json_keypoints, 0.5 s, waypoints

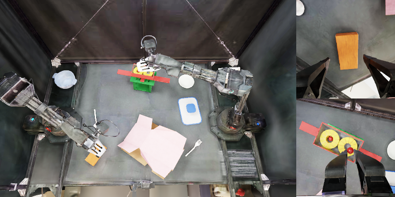R 241 -23 228, 48 14 -87, 25 -97 -1, 11. L -141 259 73, 1 1 -100, -58 -81 -1, 69. Camera -308 4 1033, 42 -2 -91, -2 -100 1
{"right": {"points": [183.6, -39.8, 332.3, 236.8, -8.6, 228.2, 244.5, -38.4, 227.8]}, "left": {"points": [-142.8, 257.9, 193.4, -167.5, 222.9, 72.8, -115.4, 295.5, 74.1]}}

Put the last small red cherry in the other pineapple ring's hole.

{"right": {"points": [189.6, -36.2, 318.5, 244.2, -11.9, 214.0, 249.2, -31.2, 214.0]}, "left": {"points": [-142.8, 259.0, 193.5, -167.8, 222.8, 73.2, -115.4, 295.6, 73.8]}}
